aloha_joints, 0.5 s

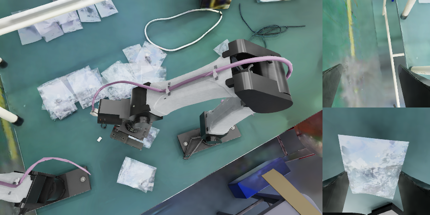R joints 70 82 43 -38 4 19, 78 -41 34, 14 20 -97, 77 -63 -2, 73. L joints 60 94 106 -64 46 44, 276 534 320, 84 2 -55, 1 -100 -2, 87. Camera -113 -37 709, 36 -14 -92, -33 -94 1
[1.055, 1.636, 1.857, -1.124, 0.808, 0.763, 1.00, 1.220, 1.427, 0.743, -0.655, 0.065, 0.334, 0.84]

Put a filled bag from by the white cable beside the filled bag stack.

[1.055, 1.636, 1.857, -1.124, 0.808, 0.763, 1.00, 1.229, 1.439, 0.718, -0.621, 0.085, 0.342, 0.77]
